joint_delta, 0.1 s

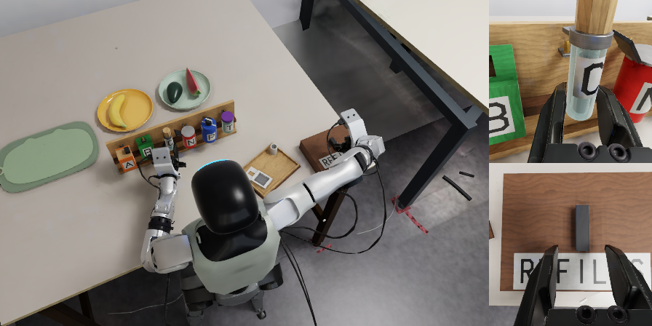R joints -46 -96 106 47 105 0 55, 215 -461 85, 63 5 -77, 6 -100 -1, 39. L joints -21 19 -26 4 -25 5 12, 407 48 108, 95 -32 0, -32 -95 -1, 24. Camera -331 101 1104, 49 -21 -84, -38 -93 1

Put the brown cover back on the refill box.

R520572498559529489478499 L465482504581503466481476
